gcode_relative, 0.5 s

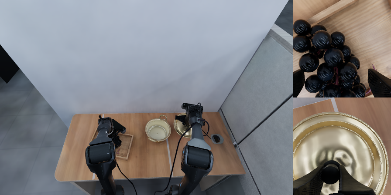R 369 -255 147, 28 -12 -95, -29 -96 4, 22. L 297 210 48, -1 0 -100, -61 -79 1, 91. Camera -123 29 952, 66 -3 -75, -2 -100 3

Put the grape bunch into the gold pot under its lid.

T1 G91 G1 X-7.7 Y-23.3 Z0.7 A1.2 B1.4 C-3.0 S0.0
T2 G91 G1 X0.1 Y-0.8 Z-5.7 A0.6 B-0.2 C-0.7 S91.4
